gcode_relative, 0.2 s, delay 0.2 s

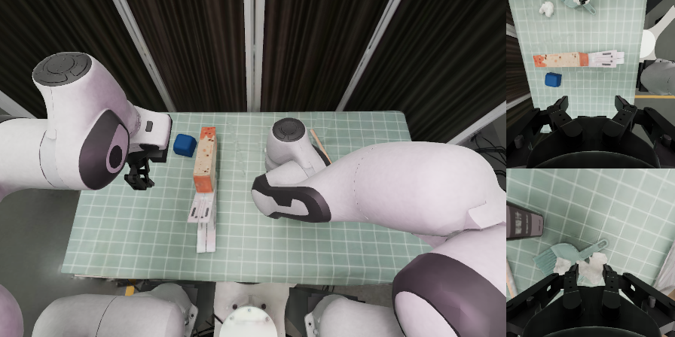R 383 -55 85, -4 -1 -100, -35 94 1, 40. L 333 257 312, 1 0 -100, -100 -4 -1, 85. Camera 104 4 907, 37 2 -93, 7 -100 0

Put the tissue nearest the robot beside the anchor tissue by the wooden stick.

T1 G91 G1 X29.6 Y6.6 Z-13.4 A0.4 B-1.4 C1.3 S0.4
